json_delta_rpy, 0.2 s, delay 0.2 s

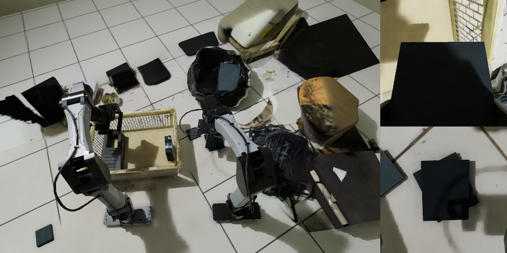R 324 -157 145, 32 -8 -94, -22 -98 1, 98. L 329 256 239, 30 -34 -89, 93 -9 35, 80. Camera -181 -49 972, 55 0 -84, -3 -100 -2

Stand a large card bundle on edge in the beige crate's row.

{"left": {"position": {"x": -18.5, "y": -34.0, "z": -41.2}, "rotation": {"roll": -4.4, "pitch": 6.6, "yaw": 0.3}, "grip": 0.66}}
